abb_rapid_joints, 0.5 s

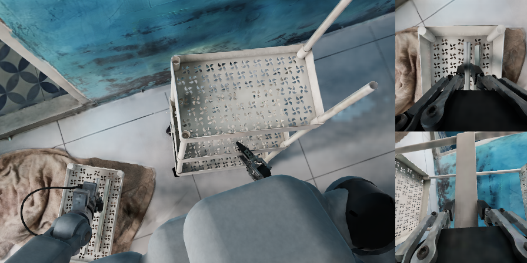R joints -127 69 17 115 -85 -2 33, 206 -108 314, 93 34 -17, 19 -5 98, 45. L joints 63 -16 36 -101 -60 12 -17, 235 362 70, 34 -9 -94, -45 -89 -8, 15. Camera 110 46 1458, 15 -5 -99, -32 -95 0
T_ROB_R: MoveAbsJ [-127.4,68.9,16.8,115.1,-85.4,-1.7,33.0], vmax, fine, tool0;
T_ROB_R: g_MoveTo 44.8;
T_ROB_L: MoveAbsJ [63.4,-16.0,36.4,-100.5,-59.9,12.2,-17.1], vmax, fine, tool0;
T_ROB_L: g_MoveTo 15.0;

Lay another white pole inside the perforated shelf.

T_ROB_R: g_MoveTo 0.0;
T_ROB_L: MoveAbsJ [63.4,-18.8,36.7,-97.0,-58.6,11.6,-16.1], vmax, fine, tool0;
T_ROB_L: g_MoveTo 0.0;
